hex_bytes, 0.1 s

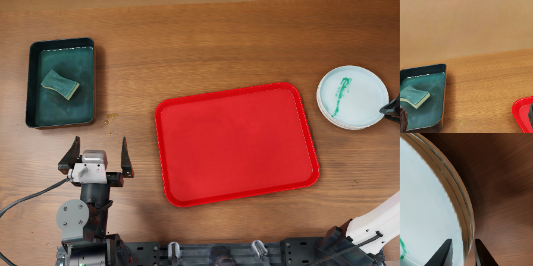R 488 836 315, -33 92 22, 76 39 -52, 19. L -221 703 195, -1 9 100, 100 9 0, 97. Camera 888, -1 95 30, 100 1 0

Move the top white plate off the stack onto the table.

82F7CB78580A8467E2C7F800800800800800800000
